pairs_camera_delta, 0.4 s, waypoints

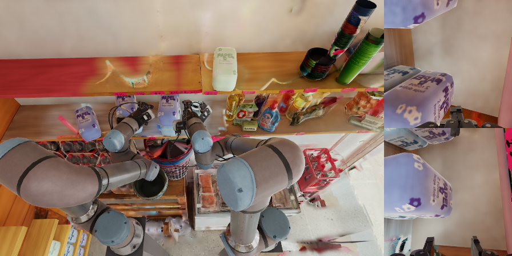R -33 -104 1068, -24 -53 81, -1 -84 -55, 47. L -205 -104 1063, 33 -52 79, -1 -83 -55, 0. Camera 1096, -1 -57 -82

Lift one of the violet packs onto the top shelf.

R: position x=-8 y=-3 z=+11 rotation rx=+2.0 ry=-0.2 rz=+0.4 grip=+1 | L: position x=-6 y=-3 z=+12 rotation rx=+2.1 ry=-0.1 rz=+0.3 grip=-1
